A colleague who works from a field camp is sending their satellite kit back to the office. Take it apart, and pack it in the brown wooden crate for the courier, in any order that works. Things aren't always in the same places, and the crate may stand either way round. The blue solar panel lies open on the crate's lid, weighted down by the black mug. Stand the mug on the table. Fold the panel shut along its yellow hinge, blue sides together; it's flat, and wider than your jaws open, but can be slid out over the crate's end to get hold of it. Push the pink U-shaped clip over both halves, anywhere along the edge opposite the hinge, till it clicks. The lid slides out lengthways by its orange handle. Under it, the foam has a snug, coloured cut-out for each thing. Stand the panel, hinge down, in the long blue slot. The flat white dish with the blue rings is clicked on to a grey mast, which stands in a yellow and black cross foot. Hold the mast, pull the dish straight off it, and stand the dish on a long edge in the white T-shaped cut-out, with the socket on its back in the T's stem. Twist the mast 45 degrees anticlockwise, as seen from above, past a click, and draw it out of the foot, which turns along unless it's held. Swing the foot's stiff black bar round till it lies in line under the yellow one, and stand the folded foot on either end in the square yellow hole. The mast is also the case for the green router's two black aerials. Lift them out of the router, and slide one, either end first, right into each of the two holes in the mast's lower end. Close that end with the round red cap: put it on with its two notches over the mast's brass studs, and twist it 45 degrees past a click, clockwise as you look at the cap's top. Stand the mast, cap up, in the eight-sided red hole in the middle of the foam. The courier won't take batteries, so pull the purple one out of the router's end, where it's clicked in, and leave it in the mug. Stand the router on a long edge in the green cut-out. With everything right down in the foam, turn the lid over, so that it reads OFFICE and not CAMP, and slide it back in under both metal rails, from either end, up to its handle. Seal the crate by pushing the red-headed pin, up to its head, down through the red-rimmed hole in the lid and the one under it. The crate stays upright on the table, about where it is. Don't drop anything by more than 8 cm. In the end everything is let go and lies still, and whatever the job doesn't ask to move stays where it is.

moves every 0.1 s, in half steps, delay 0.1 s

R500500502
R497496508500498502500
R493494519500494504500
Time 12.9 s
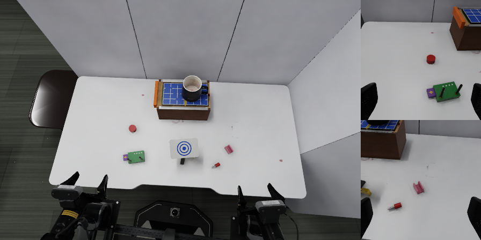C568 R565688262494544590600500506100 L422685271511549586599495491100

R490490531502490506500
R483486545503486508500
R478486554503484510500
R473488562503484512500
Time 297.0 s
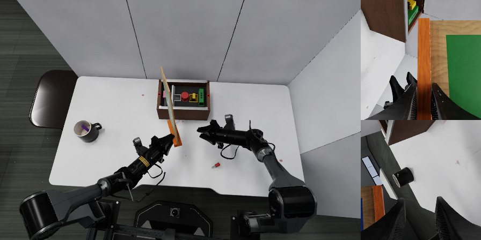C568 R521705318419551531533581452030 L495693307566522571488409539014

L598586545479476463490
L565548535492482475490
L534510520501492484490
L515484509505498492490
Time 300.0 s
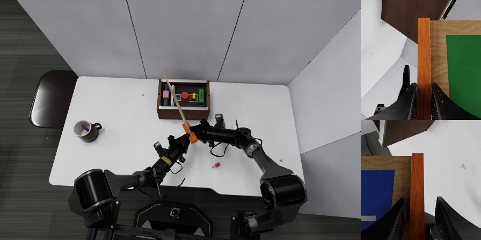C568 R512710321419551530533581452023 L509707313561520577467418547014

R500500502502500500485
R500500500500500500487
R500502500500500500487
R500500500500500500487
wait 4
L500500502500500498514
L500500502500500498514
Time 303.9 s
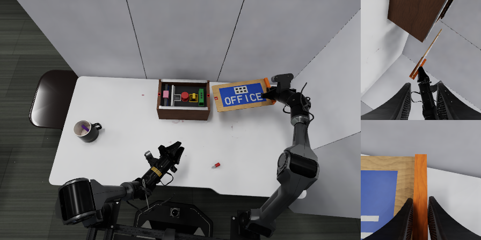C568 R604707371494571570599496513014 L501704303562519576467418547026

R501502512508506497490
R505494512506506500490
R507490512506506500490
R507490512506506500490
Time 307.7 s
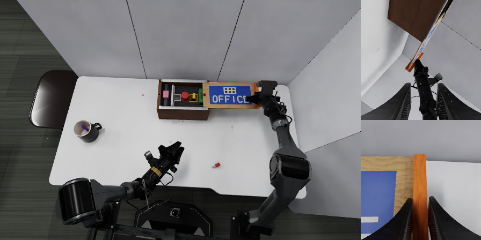C568 R591715370505569572600496496014 L501704303562519576467418547026

R496496498
R498496498
R498496498
R498496498
R498496498
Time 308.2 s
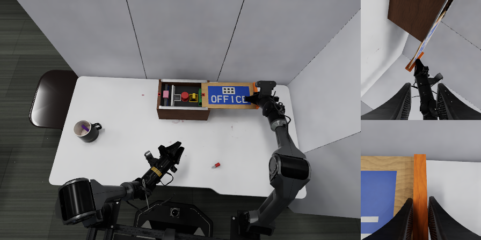C568 R591715370505569572600496496014 L501704303562519576467418547026

R498496500
R500496500
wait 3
R480500499500500502490
R460502499
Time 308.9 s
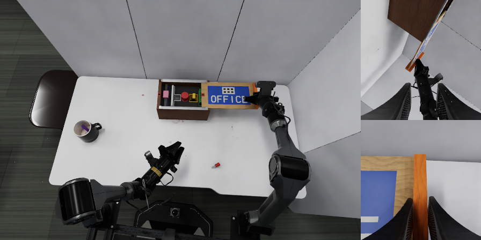C568 R591714370505568573600496496014 L501704303562519576467418547026

R440506500500500504490
R428508501
R422508500498500504490
R420506500
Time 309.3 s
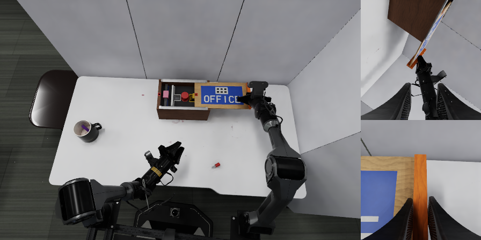C568 R581715370504568573600497497014 L501704303562519576467418547026

R414506500
R412506501498502504490
R412510501
R408510501
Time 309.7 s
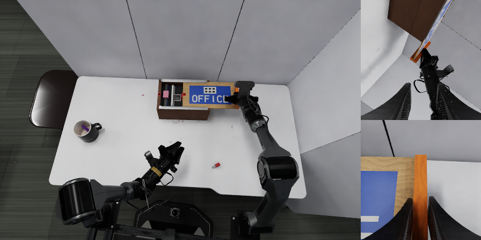C568 R566715370503568573600498497014 L501704303562519576467418547026

R406508503
R412506503
R424506502
R432506501
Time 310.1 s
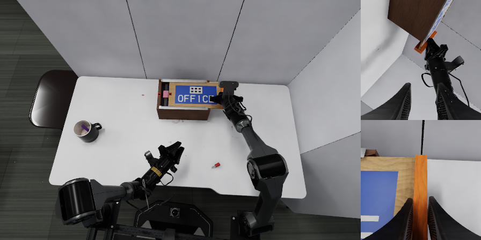C568 R548715371502568574600500498014 L501704303562519576467418547026

R446506502
R456506501
R468506502
R476506502
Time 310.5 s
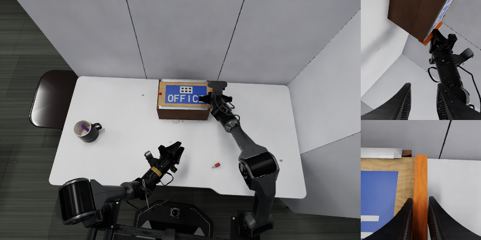C568 R539715371502568574600500498014 L501704303562519576467418547026

R490506501
R490506501
R490506501
R490506501
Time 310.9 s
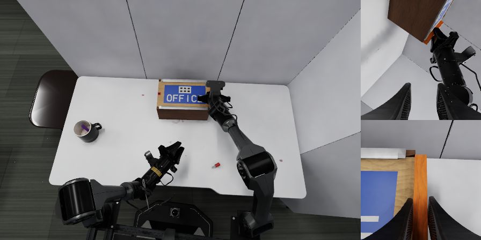C568 R538715371503568573600499497014 L501704303562519576467418547026

R490506501
R490506501
R490506501
R490506501
R490506501
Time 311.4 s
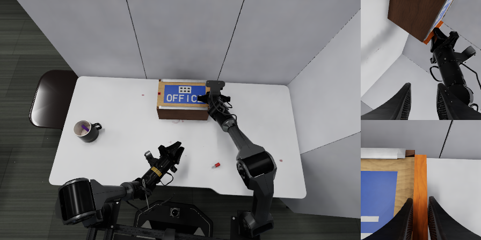C568 R538715371504568573600498496014 L501704303562519576467418547026

R496504500
R500500500
R500500500498502500515
R498502500498502498515
R498502500498500498511
R508510497
R512512497
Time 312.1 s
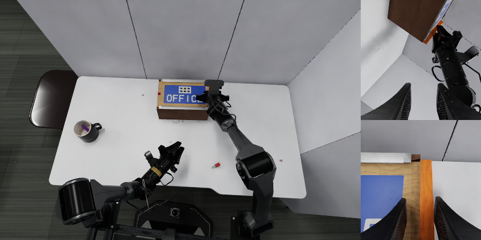C568 R536713371503567574600499497027 L501704303562519576467418547026

R512512497
R510490495
R510468495
R523456480490510503500
